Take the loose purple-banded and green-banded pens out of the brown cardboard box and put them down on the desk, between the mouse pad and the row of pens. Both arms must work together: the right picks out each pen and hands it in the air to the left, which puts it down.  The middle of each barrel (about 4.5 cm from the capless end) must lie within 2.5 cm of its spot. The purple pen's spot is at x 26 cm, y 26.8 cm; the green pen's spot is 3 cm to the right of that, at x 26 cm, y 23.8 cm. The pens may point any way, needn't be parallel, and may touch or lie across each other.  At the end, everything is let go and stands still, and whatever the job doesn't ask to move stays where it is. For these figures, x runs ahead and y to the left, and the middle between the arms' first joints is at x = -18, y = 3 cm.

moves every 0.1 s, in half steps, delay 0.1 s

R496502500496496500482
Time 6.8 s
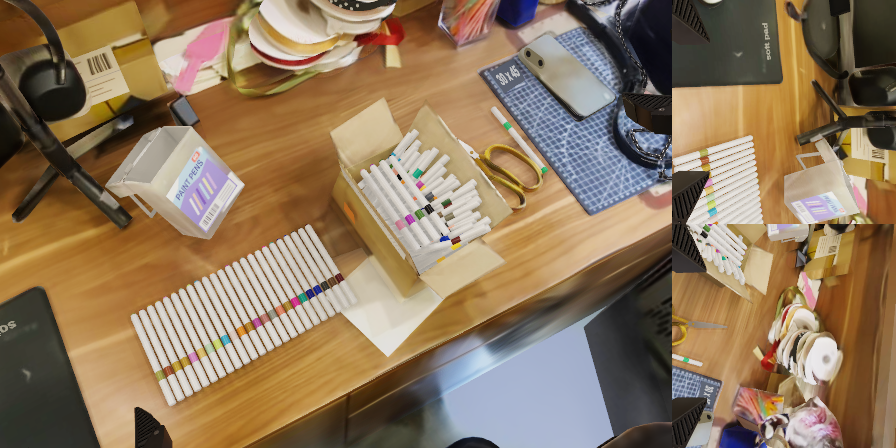C564 R578627359436557552563499578108e626639269 L433666271470560574593501537108e478650150

R488506501492492498482
R472514502483482498467
R459520502475474497475
R438528503472472493467
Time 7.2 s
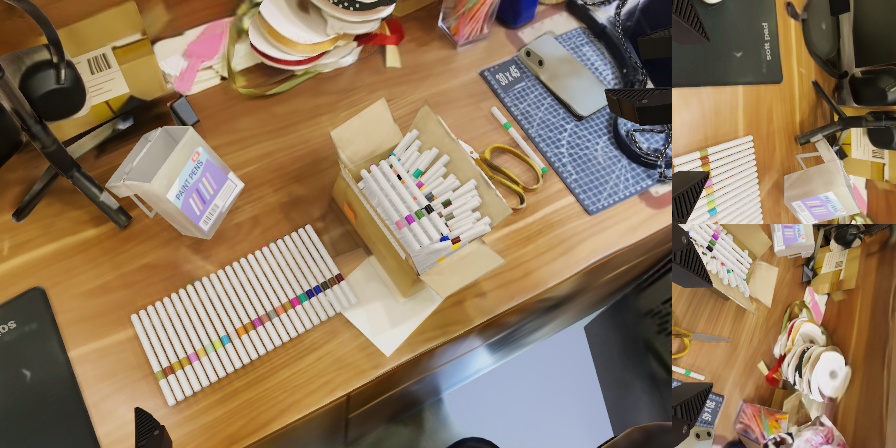C564 R573630359432563537553508585077e628634275 L433666271470560574593501537108e478650150

R420536503473472491477
R405542498478480489485
R401542498485490486495e489458564
R395536486490498484500e527402562
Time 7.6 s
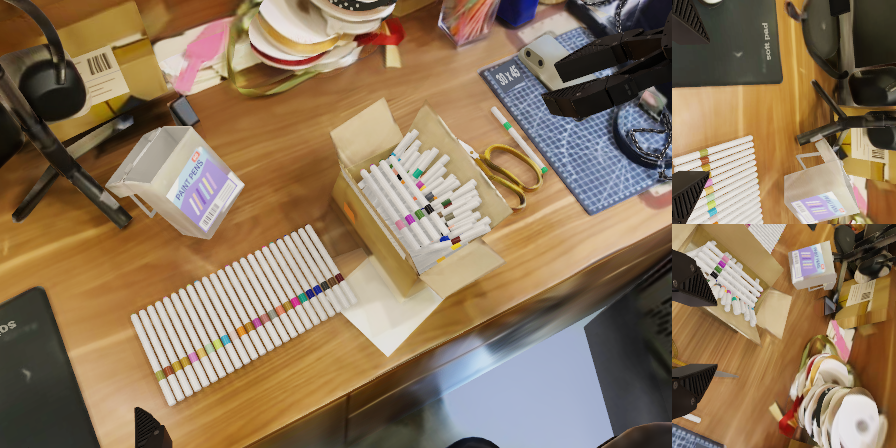C564 R556638359432571517541518589055e629625288 L433666271470560574593501537108e478650150

R436524493495504487500e532410545
R417532483494510481500e503418562
R396536476493518474500e468430582
R380542468492526467500e463408593
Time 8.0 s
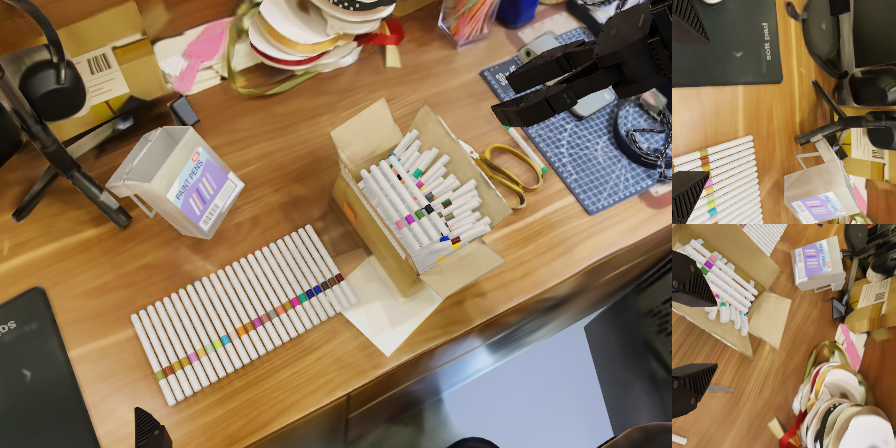C564 R545643360437576518545517588055e629617295 L433666271470560574593501537108e478650150

R375540459489538459500e447392603
R378540453485550450500e418406611
R395544446476566439500e388420614
R414550440467578428500e359430613
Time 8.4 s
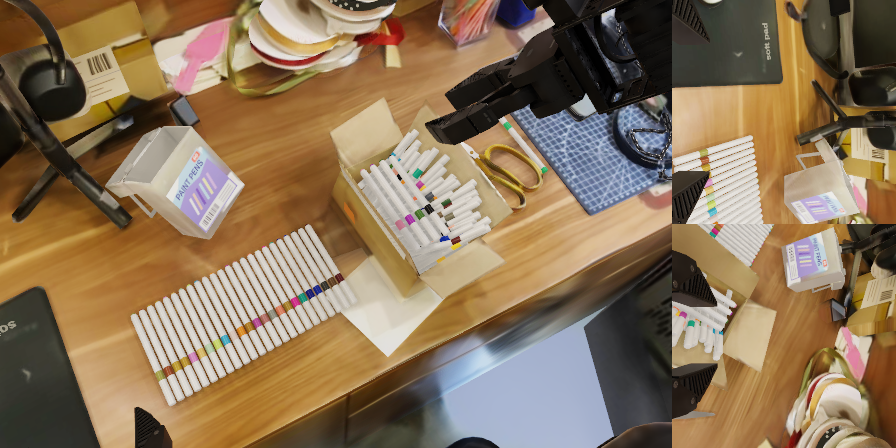C564 R525646356443579521551514585055e622611305 L433666271470560574593501537108e478650150

R444552437460582418500e348436606
R473556433453582410500e346422600
R505552440457570412500e367416584
R529544450464554420500e397414565
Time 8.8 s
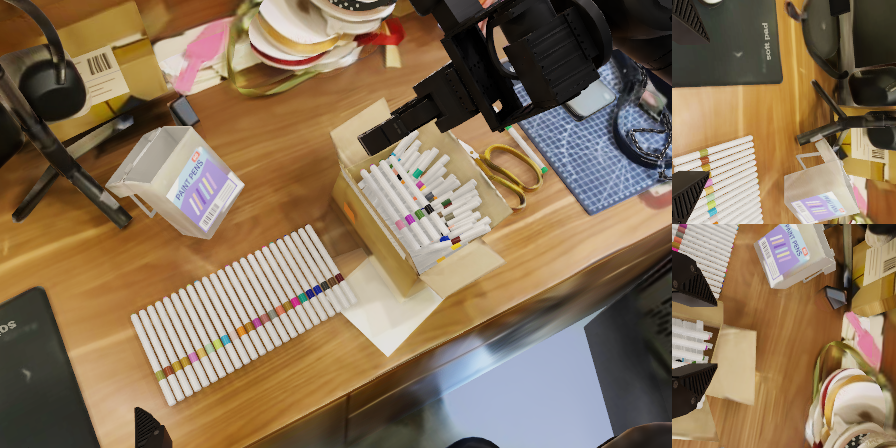C564 R511651349465591520576515563055e608606315 L433666271470560574593501537108e478650150

R537524471479532443500e436436540
R522506495495512473500e474466516
R505500503
hold
